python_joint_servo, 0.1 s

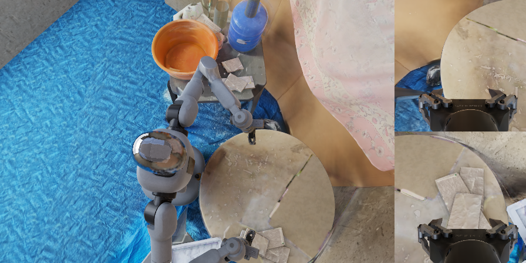R joints -33 23 -13 117 122 -41 65, 492 -330 181, 50 -5 -86, -10 -100 0, 102. L joints 45 -21 -4 -130 -137 41 -81, 430 269 223, 47 0 -88, 0 -100 0, 102. Camera 133 -81 1532, -4 23 -97, 98 18 0
right.servo_j([-0.578, 0.395, -0.224, 2.036, 2.123, -0.707, 1.135])
right.gripper.move(0.102)
left.servo_j([0.785, -0.364, -0.070, -2.262, -2.399, 0.716, -1.410])
left.gripper.move(0.102)

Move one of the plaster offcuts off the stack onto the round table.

right.servo_j([-0.586, 0.406, -0.231, 2.017, 2.105, -0.682, 1.127])
left.servo_j([0.835, -0.300, -0.103, -2.267, -2.385, 0.714, -1.335])
